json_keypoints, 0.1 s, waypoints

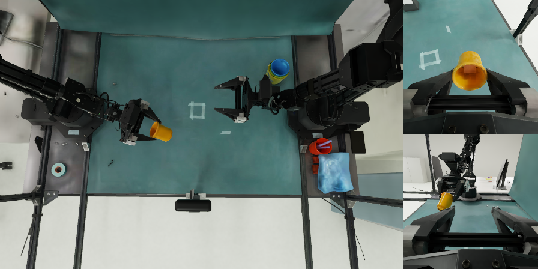R 5 -75 188, 2 100 10, 100 -2 2, 66. L -92 138 133, -23 -76 -60, -96 28 1, 55. Camera -257 -21 941, 18 0 -98, 0 -100 0
{"right": {"points": [2.3, -194.3, 176.0, -38.3, -73.9, 187.1, 47.9, -75.8, 188.4]}, "left": {"points": [-64.4, 229.6, 205.5, -127.7, 148.3, 133.4, -55.9, 127.3, 132.9]}}

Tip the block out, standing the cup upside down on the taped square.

{"right": {"points": [1.0, -160.6, 142.8, -40.0, -40.6, 156.1, 46.2, -42.2, 156.8]}, "left": {"points": [-31.7, 222.1, 177.6, -78.1, 118.8, 126.7, -14.8, 110.4, 126.1]}}
